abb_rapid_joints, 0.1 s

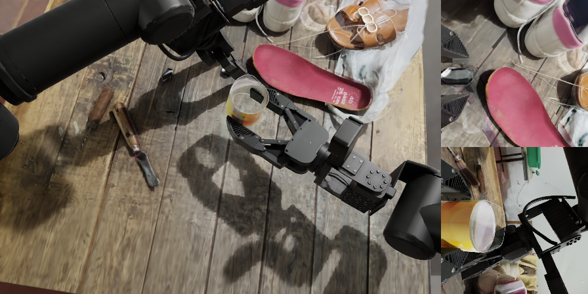R joints 99 -120 -55 -111 -62 -31 -4, 445 -24 114, 48 86 -16, 88 -48 0, 65. L joints -73 21 -68 -78 57 70 -11, 578 1 38, 29 -41 -87, -81 -58 0, 52. Camera 153 28 710, 33 -4 -94, 15 -98 9
T_ROB_R: MoveAbsJ [99.0,-120.3,-54.7,-111.4,-61.7,-31.0,-4.0], vmax, fine, tool0;
T_ROB_R: g_MoveTo 65.3;
T_ROB_L: MoveAbsJ [-72.8,20.5,-67.6,-77.9,56.8,69.6,-10.6], vmax, fine, tool0;
T_ROB_L: g_MoveTo 52.4;

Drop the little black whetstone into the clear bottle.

T_ROB_R: g_MoveTo 60.2;
T_ROB_L: MoveAbsJ [-72.2,20.5,-67.9,-77.7,56.4,68.9,-10.4], vmax, fine, tool0;
T_ROB_L: g_MoveTo 51.6;
